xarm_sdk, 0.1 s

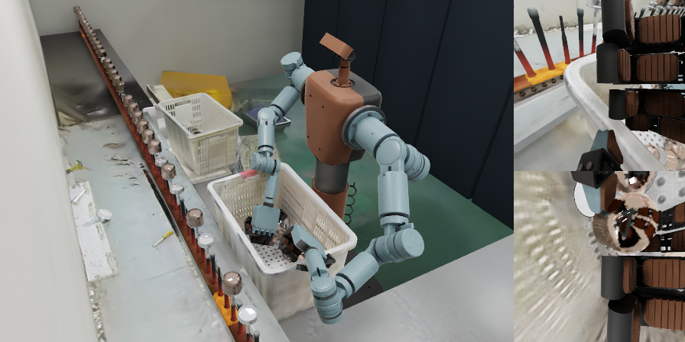R 334 33 85, 15 -79 -60, -72 -50 48, 41, tips -67 -73 106, -82 -128 117, -58 -139 114, -14 -82 63, 5 -92 54. L 361 421 285, 60 -4 -80, -3 -100 2, 5, tips -72 83 99, -71 112 107, -37 86 74, -12 82 61, 8 91 53. Camera 784 1241 1264, -28 -78 -56, -94 34 0
right.set_servo_cartesian([333.8, 33.1, 85.0, 141.3, -39.6, -28.0])
right.set_gripper_position(243)
right.move_thumb(-66.9, -72.9, 106.3)
right.move_index(-81.9, -128.2, 117.1)
right.move_middle(-58.5, -138.5, 114.5)
right.move_ring(-14.2, -82.0, 62.6)
right.move_little(5.4, -92.5, 54.0)
left.set_servo_cartesian([361.4, 420.7, 284.5, 178.5, -37.2, -1.0])
left.set_gripper_position(26)
left.move_thumb(-72.1, 83.4, 99.4)
left.move_index(-71.1, 112.4, 106.9)
left.move_middle(-37.3, 86.5, 74.4)
left.move_ring(-12.1, 82.3, 60.8)
left.move_little(8.5, 91.5, 52.6)

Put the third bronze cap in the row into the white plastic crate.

right.set_servo_cartesian([344.2, 32.7, 77.1, 141.7, -42.3, -27.7])
right.set_gripper_position(0)
right.move_thumb(-67.1, -72.4, 106.8)
right.move_index(-81.8, -128.0, 117.0)
right.move_middle(-58.1, -137.8, 114.3)
right.move_little(5.4, -92.3, 53.6)
left.set_servo_cartesian([361.6, 420.6, 284.6, 178.5, -37.2, -1.0])
left.set_gripper_position(0)
left.move_thumb(-72.1, 83.3, 99.5)
left.move_index(-71.0, 112.1, 106.7)
left.move_middle(-37.3, 86.7, 74.7)
left.move_ring(-12.1, 82.4, 60.9)
left.move_little(8.5, 91.6, 52.8)
